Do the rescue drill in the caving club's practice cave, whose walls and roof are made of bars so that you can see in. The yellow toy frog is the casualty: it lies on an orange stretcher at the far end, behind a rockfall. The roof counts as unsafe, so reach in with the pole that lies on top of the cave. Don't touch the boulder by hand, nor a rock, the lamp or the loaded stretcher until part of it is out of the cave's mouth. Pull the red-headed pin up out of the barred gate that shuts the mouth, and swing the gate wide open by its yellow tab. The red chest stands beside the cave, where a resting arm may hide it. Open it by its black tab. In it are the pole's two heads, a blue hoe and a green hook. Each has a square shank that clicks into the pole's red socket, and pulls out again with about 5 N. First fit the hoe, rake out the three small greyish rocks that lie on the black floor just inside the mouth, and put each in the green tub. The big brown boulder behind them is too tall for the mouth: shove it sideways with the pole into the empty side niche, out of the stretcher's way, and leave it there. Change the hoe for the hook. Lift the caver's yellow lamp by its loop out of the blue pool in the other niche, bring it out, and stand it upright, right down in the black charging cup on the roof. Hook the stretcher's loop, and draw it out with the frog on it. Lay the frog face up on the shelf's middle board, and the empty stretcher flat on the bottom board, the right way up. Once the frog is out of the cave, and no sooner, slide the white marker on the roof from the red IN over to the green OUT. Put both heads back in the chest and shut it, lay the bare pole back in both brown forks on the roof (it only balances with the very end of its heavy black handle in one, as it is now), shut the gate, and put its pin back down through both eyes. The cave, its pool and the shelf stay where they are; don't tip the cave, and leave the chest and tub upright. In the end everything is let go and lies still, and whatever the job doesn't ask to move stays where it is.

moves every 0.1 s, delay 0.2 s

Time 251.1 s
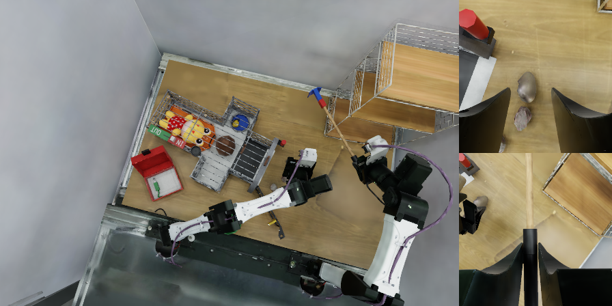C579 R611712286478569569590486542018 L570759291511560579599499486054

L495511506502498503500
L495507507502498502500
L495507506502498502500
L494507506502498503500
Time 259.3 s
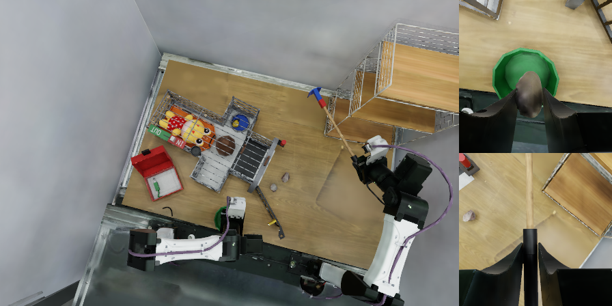C579 R611712286478569569590486542018 L504756235503585553599503488029

L490499487495499499490
L492498489495499499490
L494497491495499499490
L494497491496499499490
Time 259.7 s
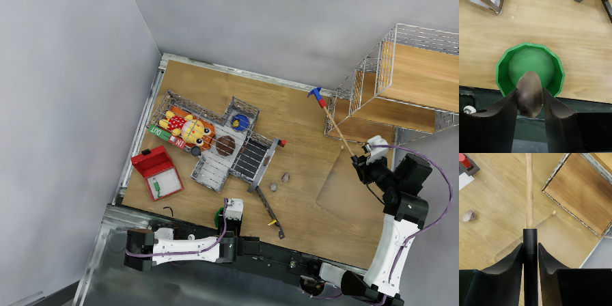C579 R611712286478569569590486542018 L502757234504585552599503488029

L495496492496499499490
L495496492496499499490
L495496492496499499490
L496496492496499499490
L496496492496500499490
L496496492496500499490
L496496492496500499490
L495496492496500499490
L495496492496500499490
L496497493497499499490
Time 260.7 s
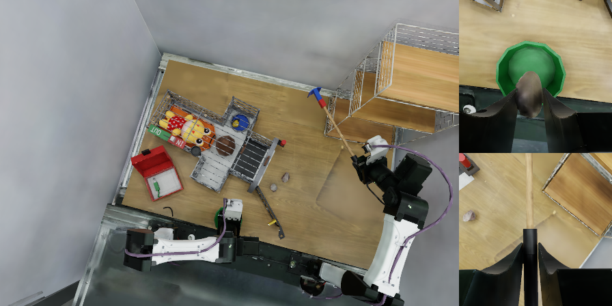C579 R611712286478569569590486542018 L502757233504585552599503488029

L496498494
L496499494
L496499495
L495499495
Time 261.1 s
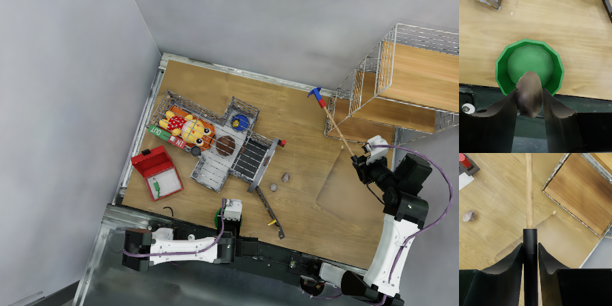C579 R611712286478569569590486542018 L502756233505586551599501488029

L495499495
L495499495
L495499495
L495499495
L495499496
L496499497
L497499499
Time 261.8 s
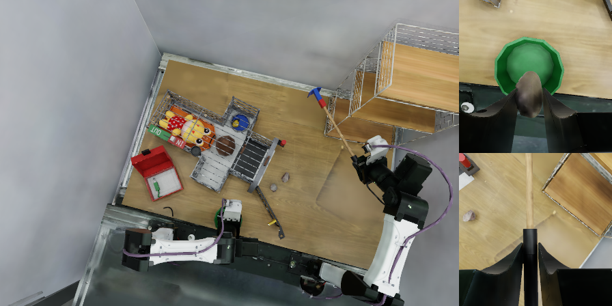C579 R611712286478569569590486542018 L502756232505586550599501488029

L497500499
L498500499
L498500499
L501504500500501499490
L503509501499501497490
L504517501499501497490
L506521501499501496490
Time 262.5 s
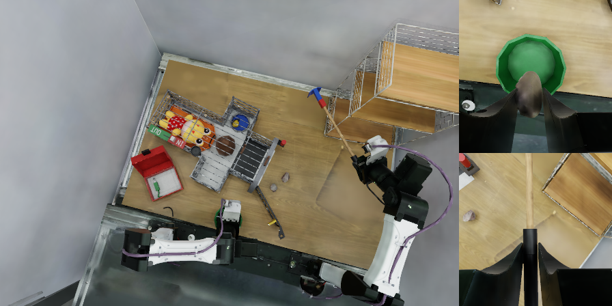C579 R611712286478569569590486542018 L501757231505587549599501489029

L508524501500501496490
L507525501
L507523501500501498490
L507521502
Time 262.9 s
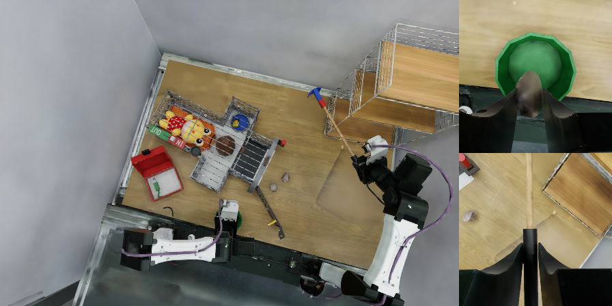C579 R611712286478569569590486542018 L499763231505587549599501489029

L506520502500501500490
L503520501
L502514502500501502490
L501508501
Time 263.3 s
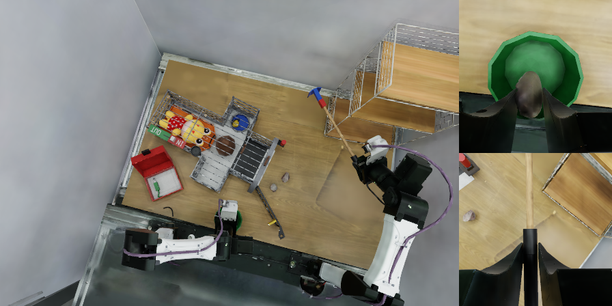C579 R611712286478569569590486542018 L499768231506587549599500489029

L503504501500501501514
L503502502500501501512
L502502502500501501511
L501502502
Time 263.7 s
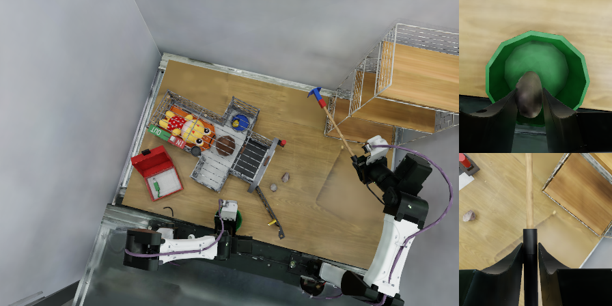C579 R611712286478569569590486542018 L499771231506587549599500489034

L501502502
L501502502
L501502502
L494493502500501505500
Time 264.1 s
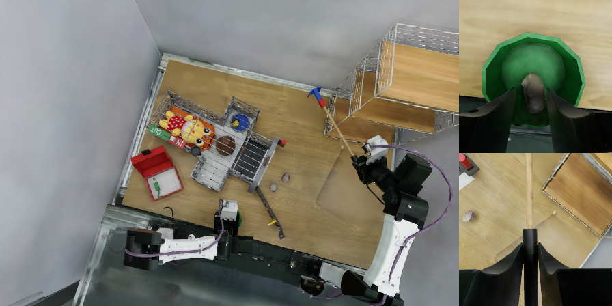C579 R611712286478569569590486542018 L500771231506587549599499489040

L487483502501500508500
L488467501501501508500
L491454501500503506500
L510448507500507502500
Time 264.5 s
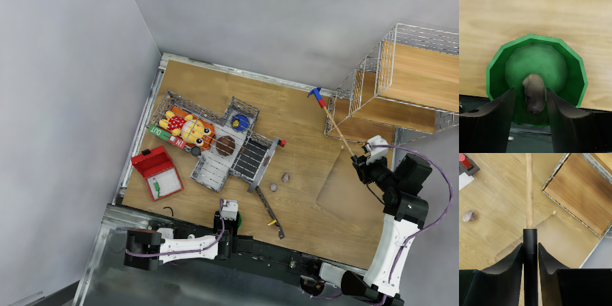C579 R611712286478569569590486542018 L498770231503587549599503488040

L526446513499511499500
L534457520499513499507
L535470523500514501507
L533483523500514503505
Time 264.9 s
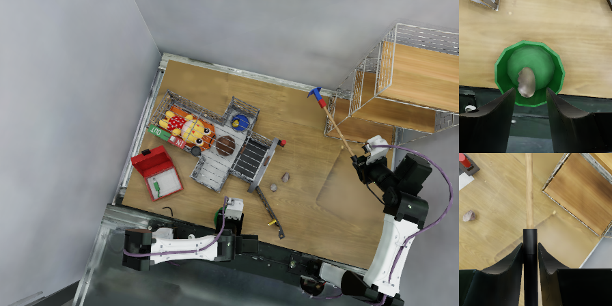C579 R611712286478569569590486542018 L502757233505587549599503484040

L527489517500512502500
L532486517499512500505
L537483519499512498505
L544480523499512497500
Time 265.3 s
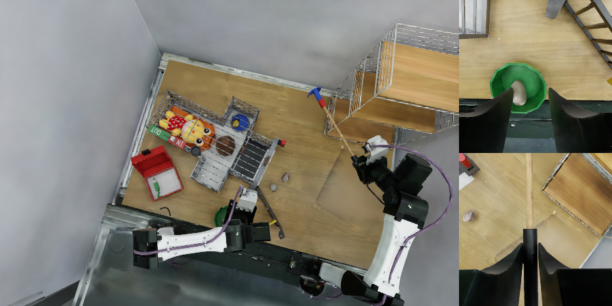C579 R611712286478569569590486542018 L511751241508587548597505475046

L536485518500510497500
L535488518500510497500
L537488519500511496500
L545486525500511495500
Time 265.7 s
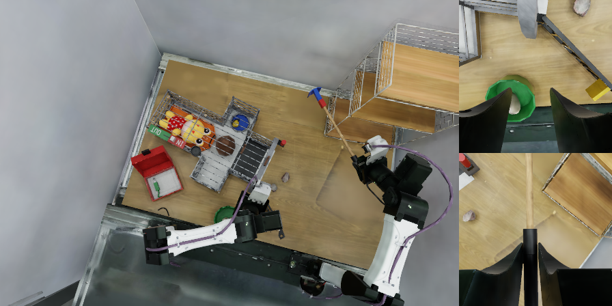C579 R611712286478569569590486542018 L521747248512588546594506465051

L538488521500509495500
L538492520500509495506
L539496520500509496506
L546496525501509495505
